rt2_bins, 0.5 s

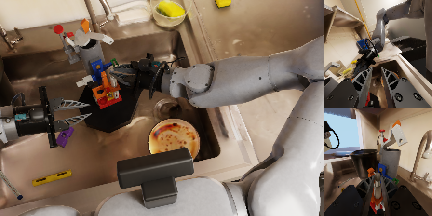R 445 46 320, 49 85 -19, 86 -50 -1, 12. L 305 125 391, 13 -96 -24, -95 -5 -32, 20. Camera -71 19 1115, 43 -9 -90, -21 -98 0

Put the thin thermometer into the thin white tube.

0 128 128 121 128 128 128 255 128 128 128 128 128 128 194
